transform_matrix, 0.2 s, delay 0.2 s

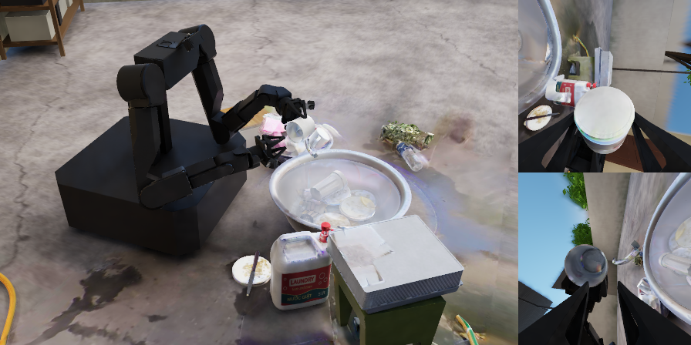R 426 -3 413, 67 73 12, 11 6 -99, 42. L 474 77 456, 72 -66 -22, 16 -15 98, 75. Camera 871 -1465 1331, -28 78 -56, 94 34 0
right matrix: 0.734 0.105 0.671 0.426 -0.678 0.063 0.732 -0.003 0.034 -0.992 0.118 0.413; gripper: 0.042
left matrix: 0.673 0.163 0.722 0.474 0.740 -0.148 -0.656 0.077 0.000 0.976 -0.220 0.456; gripper: 0.075

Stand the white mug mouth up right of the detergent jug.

left matrix: 0.671 0.167 0.722 0.477 0.741 -0.161 -0.652 0.078 0.008 0.973 -0.231 0.456; gripper: 0.035
